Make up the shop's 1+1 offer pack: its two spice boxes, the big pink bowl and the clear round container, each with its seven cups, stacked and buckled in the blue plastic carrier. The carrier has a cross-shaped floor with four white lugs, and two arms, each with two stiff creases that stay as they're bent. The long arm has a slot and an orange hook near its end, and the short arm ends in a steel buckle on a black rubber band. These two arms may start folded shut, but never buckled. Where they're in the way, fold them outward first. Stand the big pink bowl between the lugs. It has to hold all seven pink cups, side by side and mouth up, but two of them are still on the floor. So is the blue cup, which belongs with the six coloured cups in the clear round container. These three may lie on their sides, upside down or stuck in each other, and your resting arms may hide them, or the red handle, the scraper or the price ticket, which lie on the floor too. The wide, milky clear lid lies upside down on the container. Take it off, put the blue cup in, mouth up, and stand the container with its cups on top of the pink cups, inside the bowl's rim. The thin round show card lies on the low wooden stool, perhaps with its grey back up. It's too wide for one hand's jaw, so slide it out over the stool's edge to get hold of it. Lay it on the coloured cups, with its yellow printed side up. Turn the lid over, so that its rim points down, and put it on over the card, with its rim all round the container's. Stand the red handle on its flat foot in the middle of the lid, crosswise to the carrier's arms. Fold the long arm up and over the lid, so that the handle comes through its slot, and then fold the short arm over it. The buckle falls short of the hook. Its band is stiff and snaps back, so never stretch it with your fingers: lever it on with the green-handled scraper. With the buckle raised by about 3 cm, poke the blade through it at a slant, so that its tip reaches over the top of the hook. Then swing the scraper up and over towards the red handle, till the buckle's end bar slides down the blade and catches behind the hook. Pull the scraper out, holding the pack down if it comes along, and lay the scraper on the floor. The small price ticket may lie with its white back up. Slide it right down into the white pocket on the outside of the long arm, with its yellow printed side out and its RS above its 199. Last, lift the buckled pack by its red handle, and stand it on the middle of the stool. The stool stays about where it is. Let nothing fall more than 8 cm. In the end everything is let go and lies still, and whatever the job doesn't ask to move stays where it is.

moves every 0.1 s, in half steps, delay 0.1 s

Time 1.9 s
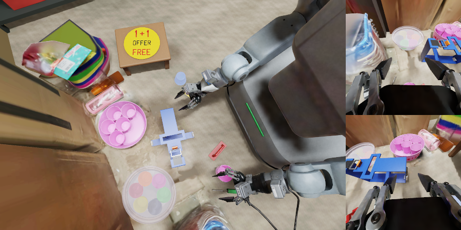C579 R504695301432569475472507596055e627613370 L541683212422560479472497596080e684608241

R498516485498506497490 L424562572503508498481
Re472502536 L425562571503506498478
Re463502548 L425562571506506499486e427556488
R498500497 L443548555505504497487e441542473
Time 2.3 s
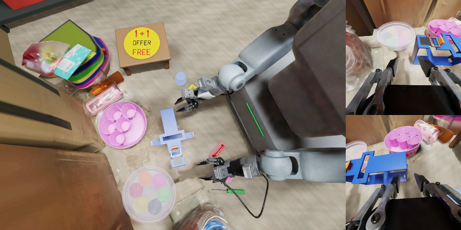C579 R503700300434572480479509597040e623618366 L526695226422561485476494597050e672620239

R501500493 L460534539502504499492
Re474500528 L481518520500502500495
Re473500533 L494508506e491506491
Le496502489
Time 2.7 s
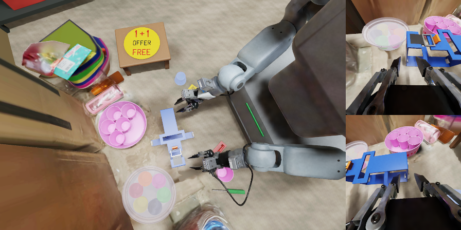C579 R503699299433572479479508597040e620618370 L519701233422562487478493597040e664626236

hold
hold
hold
hold
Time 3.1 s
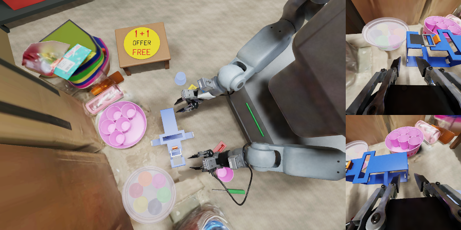C579 R503699299434572479478508597040e618618371 L519701233422562487478493597040e664626235

hold
hold
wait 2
R487514498 L485512497
R476528495 L471522493503500501500
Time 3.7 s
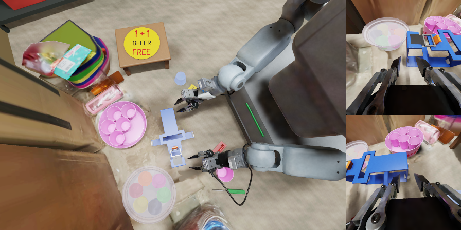C579 R502700299434572479478508597040e617618372 L519701233422562487478493597040e663626234

R476530493e457518510 L468524495e464518472
R482522496e459512516 L475520496e471514464
R485516497 L480516497
R488514495 L484512500
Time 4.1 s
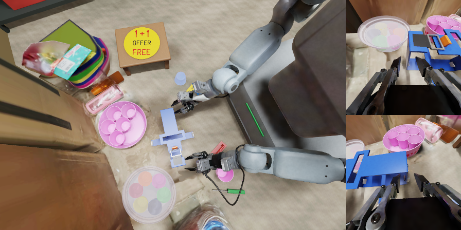C579 R498705298433572479479508597040e611621373 L513705231422561487478492597040e657629230

R490512494 L487510501
R492510493e474506510 L486508503e482506476
R492510493e472506511 L488508502e481504470
R489510497 L487510498
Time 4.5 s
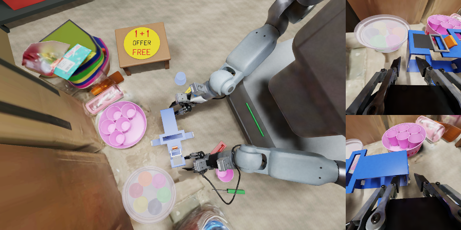C579 R496707297434572479479509597040e607623373 L510707231422562488478491597040e654630228

R493510495 L489510501
R496506497500500500460 L494504501502500499460
R501502497500500500460e491500505 L496500505502500499460e495500491
R503500496500500500472e494500506 L497498504500500500473e498500492
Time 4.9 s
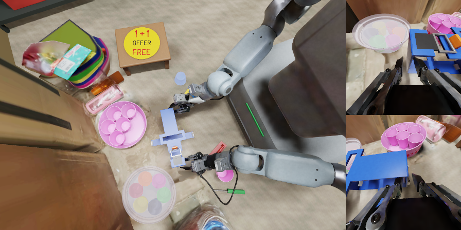C579 R495709297433572480479508597018e605624373 L509709231423562488478492597017e652631226

R499500498500498500492 L498496501500502500493
hold
hold
hold
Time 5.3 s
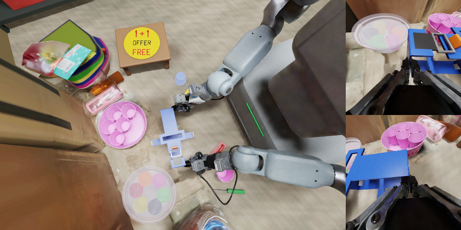C579 R495709297434572479478508597004e604623374 L509709231423562488478492597004e651631224

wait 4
R497498502497498499496 L503500494509498504497
R496500505495498498496 L507502487519496505497
R492502511482496496496 L513506479524496507497
R492504518471494493496 L516510475527494508497
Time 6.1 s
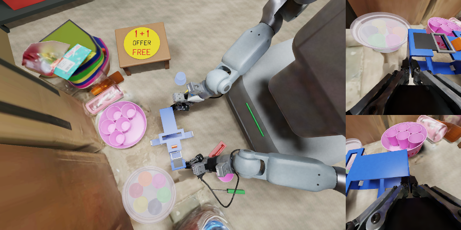C579 R493709298434571475477512597004e603622377 L509708229421561492477482596004e653630223

R491506528468494493496 L520514478529494507497
R490510531467496491496 L520516478529496507497e512490477
R490514531466494489496 L520518478529496507497e511490478
R488516532465494490496 L521520479528496505497
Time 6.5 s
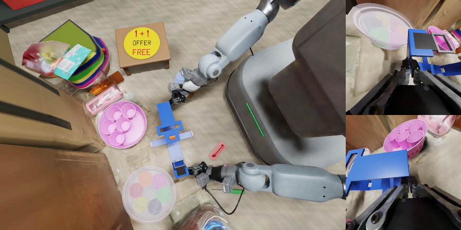C579 R490710303440567456474536590004e600618385 L512710223417556502475460588004e656628220

R488520532466494489496 L520520482529494507497
R488522527465494487496 L522524481529494507497
R486524524465496487496 L522526481526494506497
R489528525465496487496 L521524484524496507497
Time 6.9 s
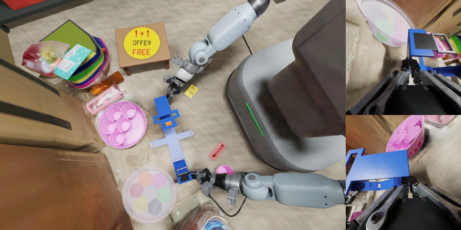C579 R487713309447557437475560576004e593617389 L515713219414550510475441577004e657627218

R488530523465496487496 L516522488521496504497
R488532523467498486496 L513520490515498503497
R492532518471500489496 L507514496510498501497
R495530516476500490496 L506512499505498502497
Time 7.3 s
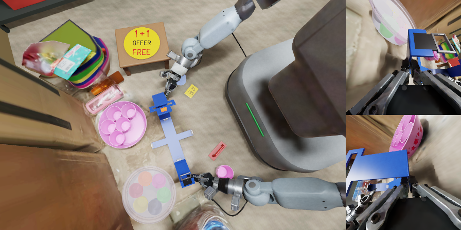C579 R485718313453543423479579558004e583620386 L517715217412544515477431568004e656628218

R498520508487500493496 L504508500
R498510501 L502506499
R501504497499502498520 L501504497499500498521
R502502499500502500520 L501504497499500498521
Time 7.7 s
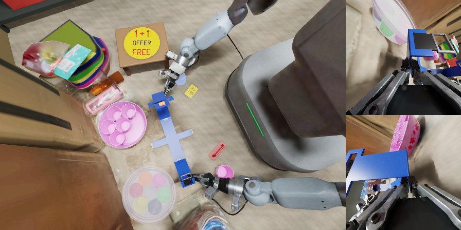C579 R484721315455539420481584551005e578623383 L518716217411544515477429567005e656628218

R503502498500500500516 L502502499500500500516
R504506500502500499505
R504506500 L502504499
R504502500 L502504499
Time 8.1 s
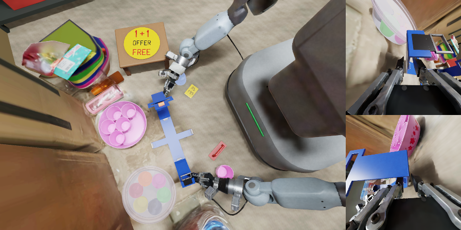C579 R484721315454539420481584551023e578623382 L518716217411543515477429567023e656628218

hold
hold
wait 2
R510492517 L517492497
R520484535 L534484495
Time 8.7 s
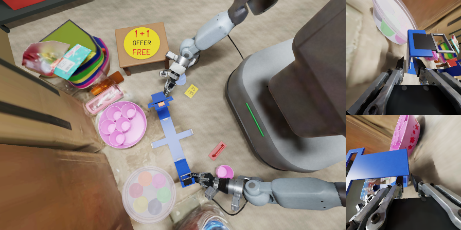C579 R485721315455539420481584551023e579622383 L518716217411544515477429567023e657627218

R536466535505498502500 L559472495496502493507
R546450520511496503500 L571462497493502488507
R553436475518492508500 L577454507486506476523
R552430441525490511500 L580452517480510463520
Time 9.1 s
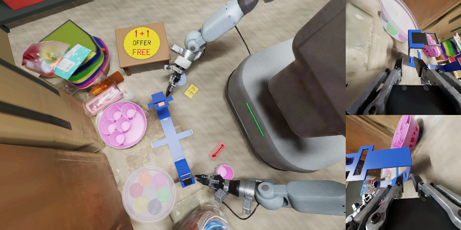C579 R492715320455544422480580557023e587616391 L531712215416552514471435570032e667620215

R554416412526486513500 L576438522476512461531
R552414409527486512500 L573438524476512461521
R541416397527486512500 L571440524478514460526
R531422387528486514500 L570442523478512460517
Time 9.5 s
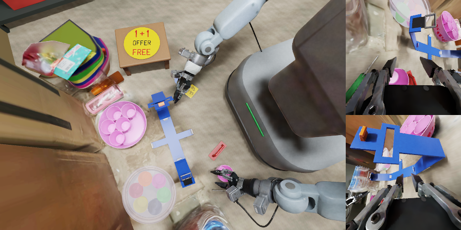C579 R502702306457558431469563572023e598608397 L549705217438578507459460582066e679609211

R515428375528486514500 L557446521479510466519
R502434368527486512500 L549452523483510470511e495494478
R479444368526486513500 L546462520485508474513e483494450
R468454369526486513500 L540464514485510477508
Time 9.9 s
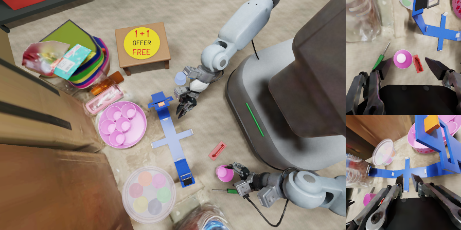C579 R505692284458571443458540581023e595614390 L563696220462592497457485589088e679607209

R447474381528488514500e397582406 L536470519487510477510
R432488387528488514500e362566410 L531472515489508481507e459504438
R415514410531486515500 L513482511495506491500e468496447
R410528424530484513500 L499490507
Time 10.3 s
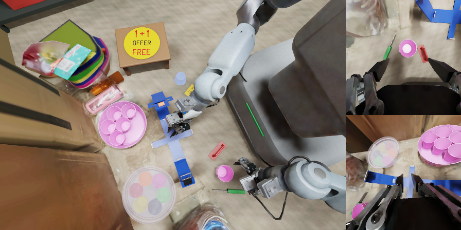C579 R494689263456579457449518584023e575628373 L571691222477597490460499591099e673607198

R403548465535486513500e328484450
R398560493536486514500e351470455 Le479488459
R396574524536488514500 Le472484447
R399580540537488514500
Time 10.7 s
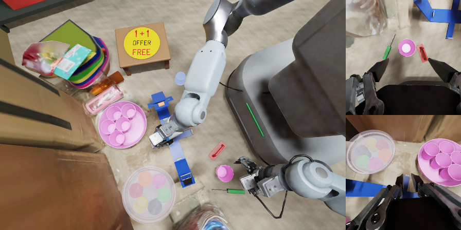C579 R475699256452583471440493580023e545627362 L571691222477597490460500592099e670606192

R424566536528492509500e426470470
R445546524520494507500 Le469484453
R471524514511496503500 Le470484450
R490508506 L500500496
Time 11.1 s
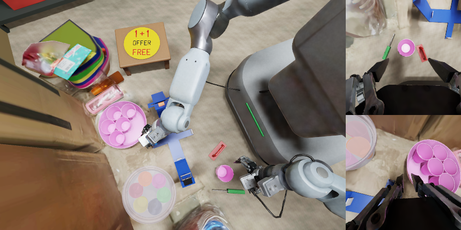C579 R462710262448584483437476574023e532622356 L571690223476597491461499592099e668604187

hold
hold
hold
hold
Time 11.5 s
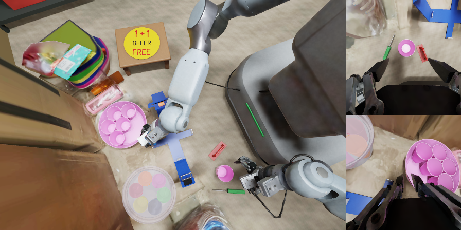C579 R461711262448584484437475573023e532622356 L571690223476597491461499592099e667603186

hold
hold
hold
hold
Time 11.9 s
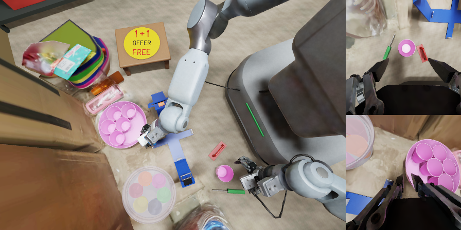C579 R461711262448584484437475573023e531622355 L571690222476597490461500592099e666603185

hold
R488522495
R480538493
R481532499500498500500e469484485
R482526501e466478489
R477522504
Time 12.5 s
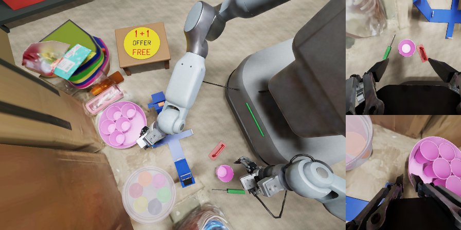C579 R459717260449584482436477573023e529621352 L571690222476597490461500592099e666603185

R481522504
R491512500
R491510500e477484488
R489510497e472482486
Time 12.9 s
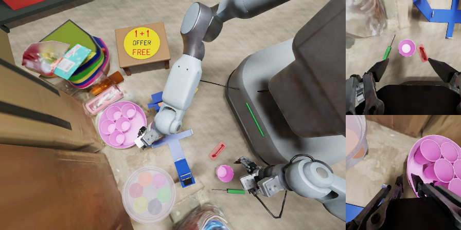C579 R456720260449584482436477573023e526619350 L571690222476597490461500592099e666603185

R484510504
R489512504
R492514498
R492510498e482488485
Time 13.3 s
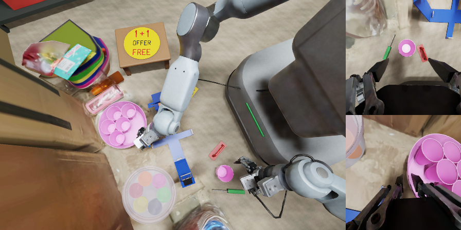C579 R454723260449584482436476573023e522617348 L571690222476597490461500592099e666603185

R494504501501502502476e479484491
R493498504504500503476
R495500503501500502486
hold
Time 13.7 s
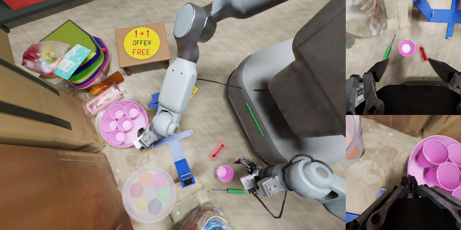C579 R453723259448584483436475573003e520616346 L571690222476597490461500592099e666603185

hold
hold
hold
R501490502
R501480502
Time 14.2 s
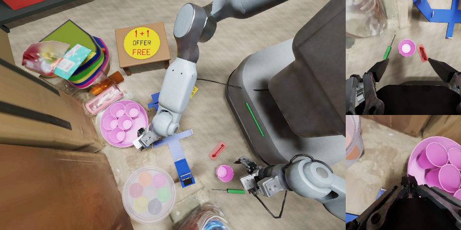C579 R453723259448584483436475573003e520615347 L571690222476597490461500592099e666603185

R504466500500498500498
R507456496e480478518
R533462486501494502498e484480516
R558470477504486503498
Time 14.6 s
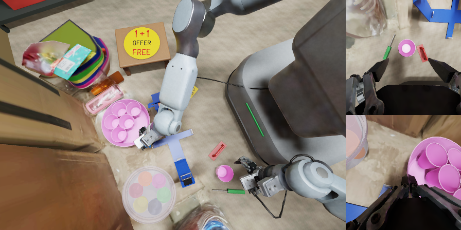C579 R457718259449584483435476572003e519614350 L571690222476597490461500592099e666603185

R579480477504486500498
R578482479503488501498
R578482479502486499498e493490508
R578482479502486499498e487486505
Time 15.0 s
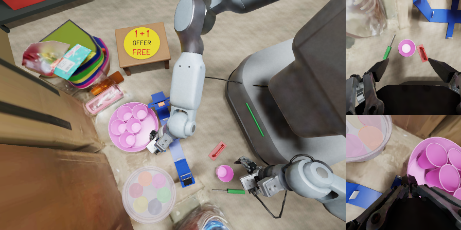C579 R472715255451585480429474565003e519613352 L571690222476597490461500592099e666603185

R572478481502486503498
R572478478499486503498
R577486482500486500498
R578492488500486500498e491492496
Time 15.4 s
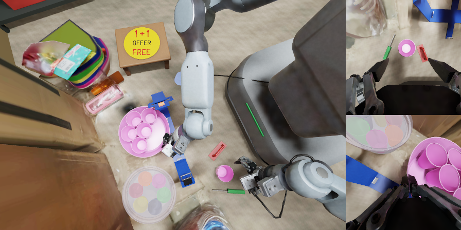C579 R488712251453585476423473558003e518613352 L571690222476597490461500592099e666603185

R578500493500486500498e489492492
R577502494499486503498
R577506494497486502498
R586512493497486499498
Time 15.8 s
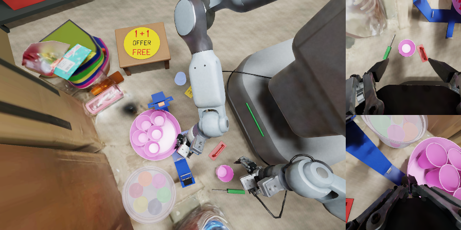C579 R504712249455585471418473550003e518613352 L571690222476597490461500592099e666603185

R583512497497486499498e505506493
R582510495496488500498e505506493
R561506498497490499498
R545504498497492499498
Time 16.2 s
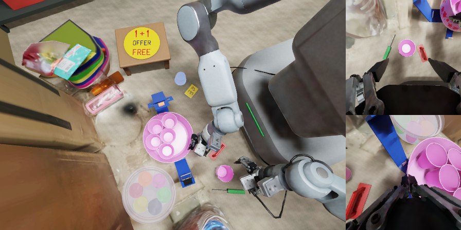C579 R520715249459584466413475543003e520615351 L571690222476597490461500592099e666603185

R519500496
R506500499
R498496497
R496496497
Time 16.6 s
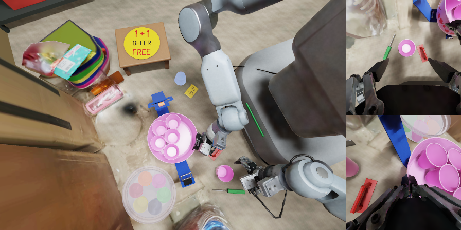C579 R525716249460584464412476541003e521616351 L571690222476597490461500592099e666603185

R496496497
R496496497
R496496497
R496498497
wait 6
R496512500502500503498
R493520499
R497520504502500503498
R504520507
